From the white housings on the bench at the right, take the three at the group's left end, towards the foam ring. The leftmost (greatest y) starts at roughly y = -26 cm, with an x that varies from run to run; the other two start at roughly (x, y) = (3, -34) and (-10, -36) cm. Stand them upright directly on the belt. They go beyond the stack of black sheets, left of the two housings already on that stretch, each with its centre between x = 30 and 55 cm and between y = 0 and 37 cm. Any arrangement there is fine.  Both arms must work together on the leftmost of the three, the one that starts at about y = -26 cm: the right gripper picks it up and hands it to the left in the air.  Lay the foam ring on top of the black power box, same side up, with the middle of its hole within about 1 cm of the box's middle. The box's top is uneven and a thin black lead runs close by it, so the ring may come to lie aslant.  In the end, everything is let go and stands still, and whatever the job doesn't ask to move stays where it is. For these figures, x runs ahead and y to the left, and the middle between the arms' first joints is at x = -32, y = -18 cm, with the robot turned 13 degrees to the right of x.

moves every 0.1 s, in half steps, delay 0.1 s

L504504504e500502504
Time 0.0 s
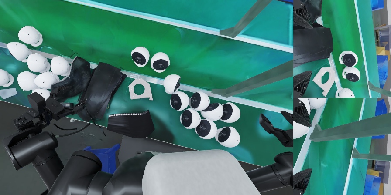C580 R640673270488558581599501515092e582666181 L418673290547558567582499443093e428654176

L518512518501506497500e497508517
L540526536500512496500e495516534
L564538553499520494500e493524553
L588546564498526492500e492528569
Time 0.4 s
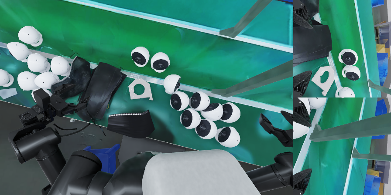C580 R640673270488558581599501515092e582666181 L425678296552557563578497438093e427657182

L605552571497532495500e491528580
L622558571496538500500e491526589
L634560567496542504500e493522597
L639564558493544508500e495516601
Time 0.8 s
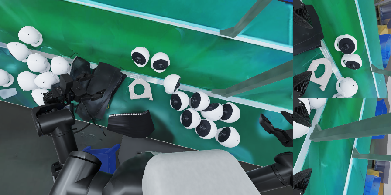C580 R640673270488558581599501515092e582666181 L443688308564559550564495423093e426661196

L633566547492546515500e495510601
L621568536493546521500e495502598
L603568522495546525500e496496591
L581568511494542528500e496492582
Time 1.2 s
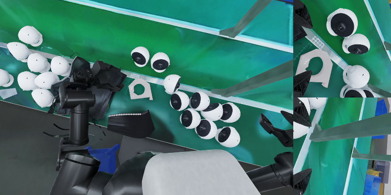C580 R640673270488558581599501515092e582666181 L467702317567569526538497408093e425663215

L556566505495538530500e495488574
L537558502497534530500e496486564
L518548500498528528500e496486551
L509536500497520521500e497488539
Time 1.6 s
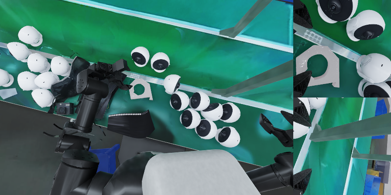C580 R640673270488558581599501515092e582666181 L476715318556582509515500401093e424661228

L503522501497512513500e498492523
L502508499500506504500e498496510
hold
hold
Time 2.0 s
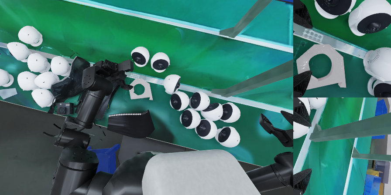C580 R640673270488558581599501515092e582666181 L477718318550586504508500400093e424659233

hold
hold
L504506500500500500460
L507514501500500500460
L512520501498500501460
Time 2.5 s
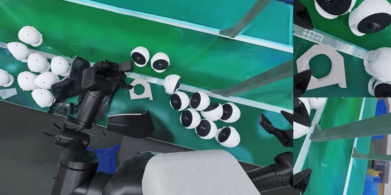C580 R640673270488558581599501515092e582666181 L477719318550587504508500400080e424659233

L517520503498502501476
L518520504500502500491
L515522504
L514522502
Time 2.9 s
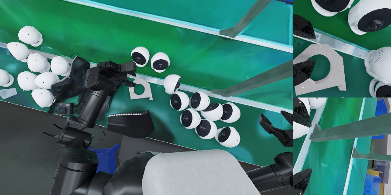C580 R640673270488558581599501515092e582666181 L480723319550587503507500400048e426660234

L516522501
L516522501
L516522501
L512518501
